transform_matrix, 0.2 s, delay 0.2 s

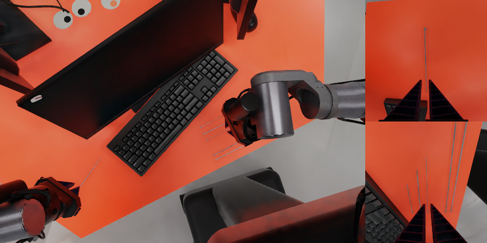R 226 -4 54, -2 8 -100, -99 -15 1, 12. L 199 456 57, 6 -7 -100, 78 62 0, 15. Camera 203 138 866, 10 -3 -99, -30 -95 0
right matrix: 0.153 -0.988 -0.019 0.226 -0.985 -0.154 0.078 -0.004 -0.080 0.007 -0.997 0.054; gripper: 0.012
left matrix: -0.617 0.785 0.056 0.199 0.781 0.620 -0.074 0.456 -0.093 -0.002 -0.996 0.057; gripper: 0.015

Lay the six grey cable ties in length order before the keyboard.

right matrix: 0.157 -0.987 -0.017 0.225 -0.984 -0.158 0.080 -0.003 -0.081 0.004 -0.997 0.059; gripper: 0.011
left matrix: -0.617 0.785 0.055 0.199 0.782 0.619 -0.072 0.457 -0.091 -0.002 -0.996 0.056; gripper: 0.016
